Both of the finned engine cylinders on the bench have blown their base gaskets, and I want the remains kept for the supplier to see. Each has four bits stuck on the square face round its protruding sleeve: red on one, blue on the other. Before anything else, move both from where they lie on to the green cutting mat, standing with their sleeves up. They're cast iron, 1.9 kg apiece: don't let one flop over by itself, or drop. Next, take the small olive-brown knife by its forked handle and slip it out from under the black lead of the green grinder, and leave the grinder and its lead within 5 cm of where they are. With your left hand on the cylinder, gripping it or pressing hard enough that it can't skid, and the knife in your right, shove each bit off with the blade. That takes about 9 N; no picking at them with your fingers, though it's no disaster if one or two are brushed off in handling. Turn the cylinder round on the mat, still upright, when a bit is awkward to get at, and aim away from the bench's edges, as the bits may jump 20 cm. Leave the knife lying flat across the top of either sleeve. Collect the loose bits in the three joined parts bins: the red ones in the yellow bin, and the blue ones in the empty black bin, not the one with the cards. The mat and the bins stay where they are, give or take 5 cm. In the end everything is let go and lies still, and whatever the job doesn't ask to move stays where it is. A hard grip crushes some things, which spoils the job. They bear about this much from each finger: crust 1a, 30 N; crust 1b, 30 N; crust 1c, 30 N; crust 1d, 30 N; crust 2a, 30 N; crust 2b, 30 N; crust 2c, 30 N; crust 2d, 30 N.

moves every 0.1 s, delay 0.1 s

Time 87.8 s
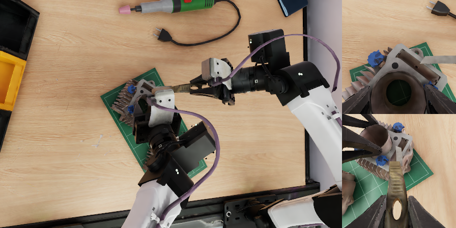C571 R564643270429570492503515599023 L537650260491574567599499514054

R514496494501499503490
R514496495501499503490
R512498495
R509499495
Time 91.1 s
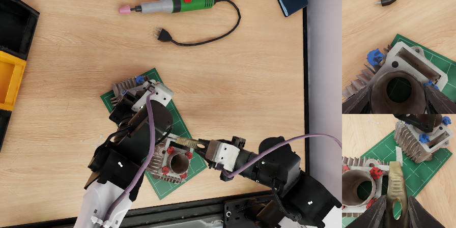C571 R566640234441575532532486594023 L535650262537577552582500442054

R480497507512521498490 L519496491502537496490
R479498511512520499490 L520497491501536496490
R481500517511519499490 L519497492501533496490
R483501521510518500490 L518497493501529496490
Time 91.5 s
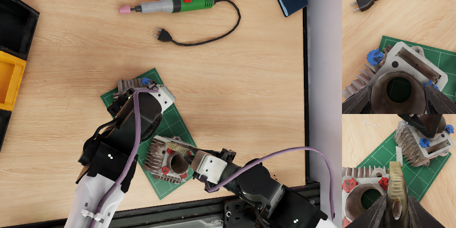C571 R559641230447574540539479590023 L536650261548577542566500425054

R486501522508516500490 L518497492501525495490
R487497523508513502490 L517498492501522495490
R487493524508511504490 L516498492500519495490
R487492525508510504490 L516498493500517495490
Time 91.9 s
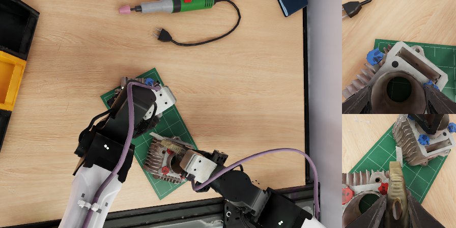C571 R557645231452576545544476587023 L537650261553577536556500417054

R485492525508508504490 L515498493500517495490
R485492524507508504490 L515498492500516495490
R484491524507507504490 L514498493500516495490
R486487523508507505490 L514498492500517495490
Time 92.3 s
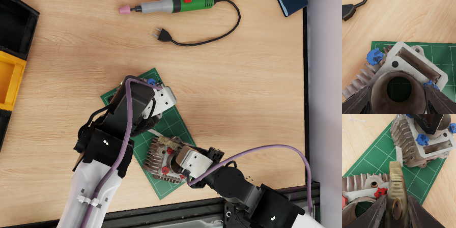C571 R556647233454576545544476586023 L537650261554577532551500414054

R488486521508507505490 L513499493500517495490
R489485519508507505490 L514499492500517494490
R490486519507507504490 L514499492500516494490
R491487519507507504490 L513499492500514494490
